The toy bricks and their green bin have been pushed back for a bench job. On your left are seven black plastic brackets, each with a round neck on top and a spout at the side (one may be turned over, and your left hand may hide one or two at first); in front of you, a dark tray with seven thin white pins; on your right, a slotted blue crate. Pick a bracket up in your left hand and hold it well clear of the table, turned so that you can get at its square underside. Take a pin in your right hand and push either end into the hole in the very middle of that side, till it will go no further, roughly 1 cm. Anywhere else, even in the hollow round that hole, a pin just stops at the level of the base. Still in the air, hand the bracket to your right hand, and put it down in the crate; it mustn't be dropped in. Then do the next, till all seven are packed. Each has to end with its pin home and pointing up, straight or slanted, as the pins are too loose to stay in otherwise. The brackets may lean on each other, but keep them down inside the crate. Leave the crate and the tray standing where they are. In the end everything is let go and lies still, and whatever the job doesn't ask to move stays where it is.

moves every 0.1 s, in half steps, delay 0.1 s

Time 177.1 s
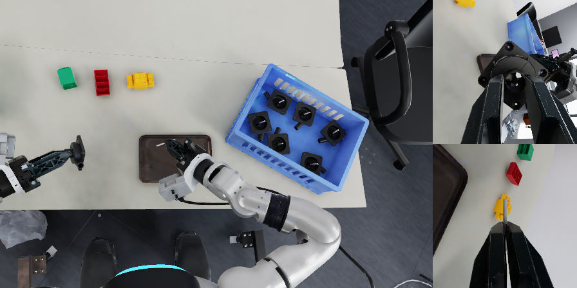C574 R510688285436546561460412525002e578657239 L466683277585511551530410470017e432673214

R484400507594484511500 L583450525520514427490e560566543
R484408499592484511500 L581450527520516431490
R484412495590484511500 L577452526520514433490
R482420491590484509500 L565462520515512445490
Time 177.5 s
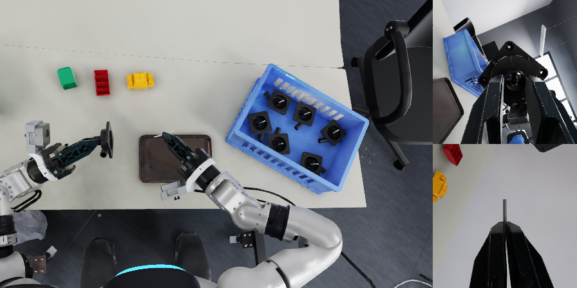C574 R508674286429506570465410473002e579660236 L481674282584466542485411457017e442683221

R481428487590486509500 L553472513512510457490
R477446487578490508500e480548505 L536480506510508472490
R477462489566492506500 L528486504507506482490
R472476492544494504500 L516490499505504490490
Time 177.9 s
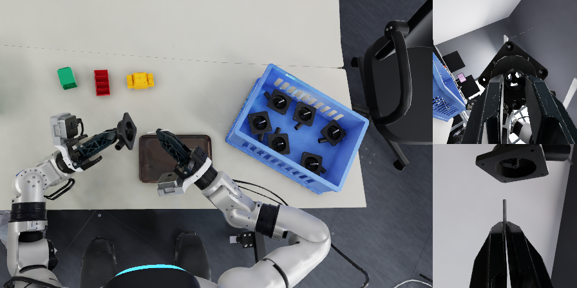C574 R504667285426474562471429435002e576666237 L487671285576447538466418454017e449687226

R470486496528496502500 L514492497502504494490
R478492495514496503500 L510492497
R490490497508498500500 L510492497
R496486498 L510492497
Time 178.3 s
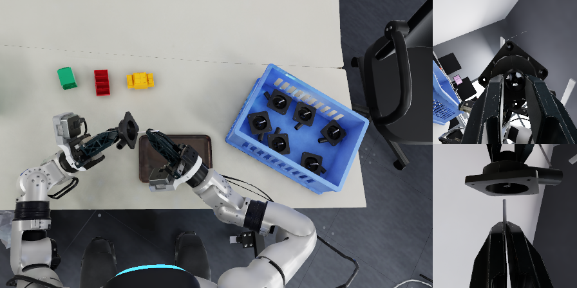C574 R501667285425468558471436428002e573671238 L488671285575446538465419453017e450687227

R496486496 L510492497
R496484496504496504500 L508492496
R496484494504496504500 L506494496
R496486496 L504496498
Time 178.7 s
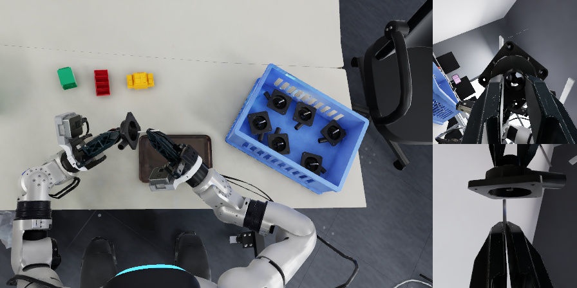C574 R501667285425467558472437428002e573671238 L489670284575445537464419454017e450687227

R496490498
R498494500
hold
hold
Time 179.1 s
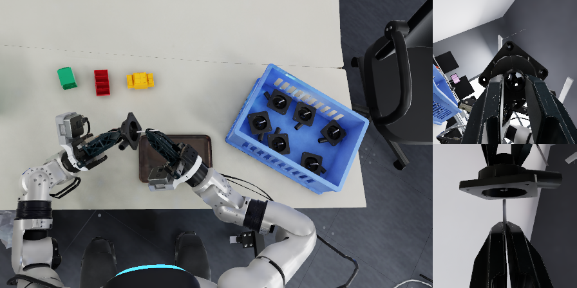C574 R500665284425466557473437427002e573671239 L489670284575445536463419453017e450687227

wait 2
R498502502
R498502504
R494504506
R492508506
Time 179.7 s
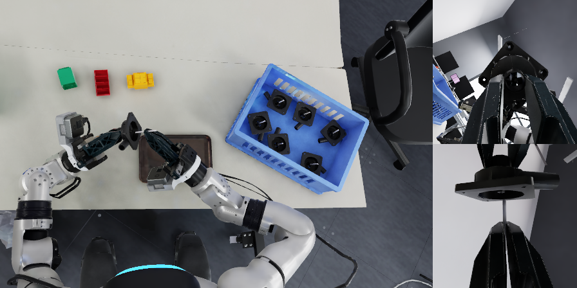C574 R500665284425465556474437427002e572671239 L489670284575445536463419453017e450687227

R494508504
R498508502
R500506502
R500506502
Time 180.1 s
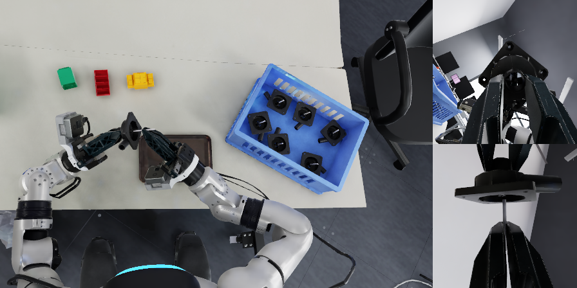C574 R499665285425465556474437427002e571672239 L489670284575445536464419453017e450687227

R500506502
R500506500
R500506500
R500506500
R500506500
R500504500
R500504500
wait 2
R502504500
R504504502
R502506502
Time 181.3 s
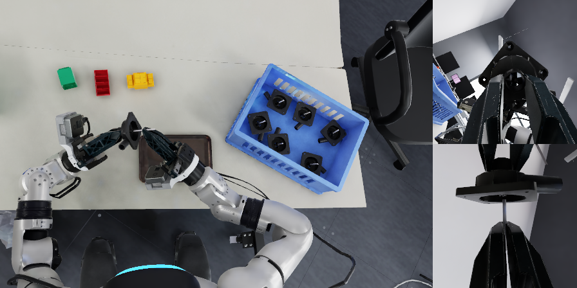C574 R499666285425465556474437427002e571672239 L489670284575445536464419454017e450687227

R500506504
R500504504
R502504504
R502502502
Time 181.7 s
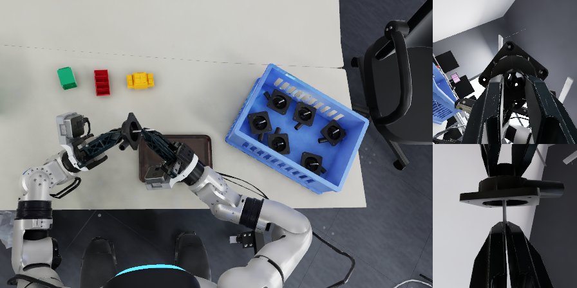C574 R499667285424466556474438426002e571672240 L489670284576445536464419454017e450687227

hold
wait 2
R498500502
R492500502
R488502501
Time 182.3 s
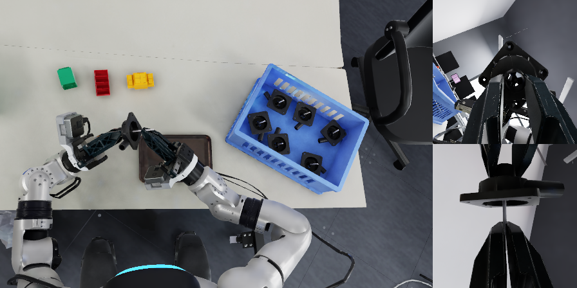C574 R498667285425465556474437427002e571673240 L489670284575445536464419453017e450687227

R486500499
R492498500
R496498500
hold
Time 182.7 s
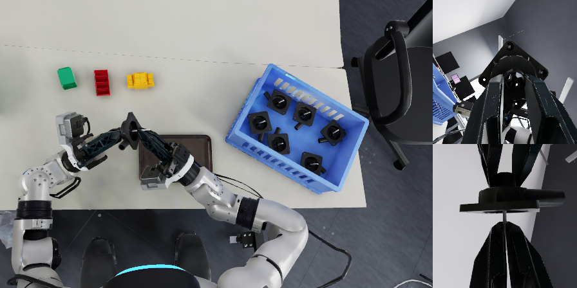C574 R497667285425466557474437427002e569673240 L489670284575445536464419453017e450687227

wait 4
R498498500502500500514
R498498500502500500514
R500496498502500500509
R502492498
